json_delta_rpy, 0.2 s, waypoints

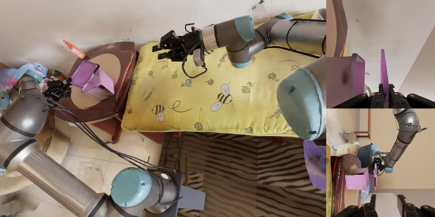R 464 386 220, -14 99 0, 1 0 100, 40. L 399 885 179, 62 -78 0, 0 0 100, 10. Camera 6 2 729, 36 48 -80, 21 -88 -44

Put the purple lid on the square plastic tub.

{"right": {"position": {"x": 0.2, "y": -0.7, "z": 2.3}, "rotation": {"roll": 0.1, "pitch": -0.1, "yaw": -0.1}, "grip": 0.46}, "left": {"position": {"x": -2.9, "y": 15.9, "z": -26.3}, "rotation": {"roll": 0.0, "pitch": 0.0, "yaw": 2.7}, "grip": 0.00}}
